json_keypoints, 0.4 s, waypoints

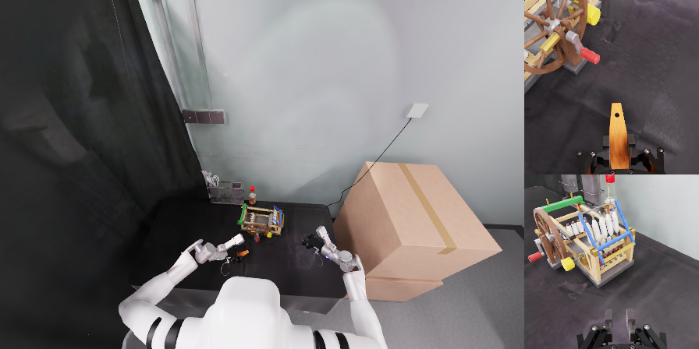R 504 -259 127, 63 65 -42, 72 -70 0, 17. L 404 103 59, 33 -55 -77, -86 -51 0, 21. Camera -54 -29 1213, 69 3 -73, 7 -100 3
{"right": {"points": [428.1, -337.4, 177.0, 490.9, -246.1, 127.1, 517.4, -271.9, 127.2]}, "left": {"points": [364.2, 168.8, 150.7, 385.9, 91.9, 58.7, 421.5, 113.3, 58.6]}}

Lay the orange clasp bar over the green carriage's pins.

{"right": {"points": [428.2, -337.5, 177.2, 490.9, -246.4, 127.2, 517.5, -272.2, 127.4]}, "left": {"points": [378.2, 174.8, 175.1, 418.7, 108.3, 83.2, 434.3, 120.8, 83.2]}}
